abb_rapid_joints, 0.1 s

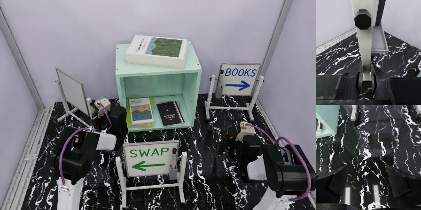R joints -7 91 20 51 -5 7, 379 -330 55, 94 -2 -34, -8 -98 -16, 87. L joints -23 121 69 40 -67 -9, 514 264 128, 71 70 -7, 70 -71 -3, 15. Camera -261 44 926, 73 -6 -68, -9 -100 0
T_ROB_R: MoveAbsJ [-7.2,91.3,20.1,50.6,-5.1,7.0], vmax, fine, tool0;
T_ROB_R: g_MoveTo 86.8;
T_ROB_L: MoveAbsJ [-22.8,120.7,69.5,39.6,-67.1,-9.1], vmax, fine, tool0;
T_ROB_L: g_MoveTo 15.4;

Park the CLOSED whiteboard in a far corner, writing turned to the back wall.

T_ROB_L: MoveAbsJ [-22.8,120.4,69.4,39.4,-66.6,-9.7], vmax, fine, tool0;
T_ROB_L: g_MoveTo 0.0;
